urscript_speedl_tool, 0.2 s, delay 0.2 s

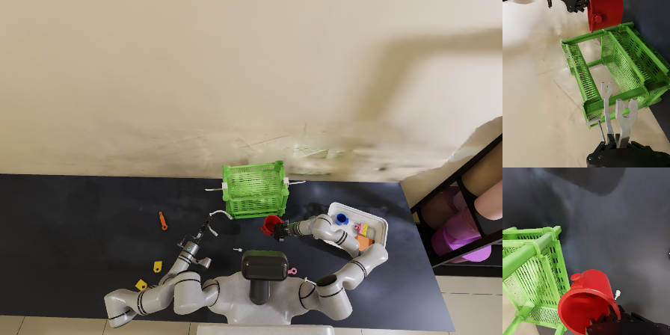R 94 1232 423, -54 82 18, 1 22 -98, 7. L -204 1156 467, 42 5 91, -30 95 9, 8. Camera 1422, -1 84 54, 100 1 0

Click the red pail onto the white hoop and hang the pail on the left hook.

speedl(in_tool([-0.201, 0.065, 0.077, -0.21, -0.24, -0.79]), a=5) # right
rq_move(255) # right
speedl(in_tool([0.000, 0.000, 0.000, 0.00, 0.00, 0.00]), a=5) # left
rq_move(255) # left
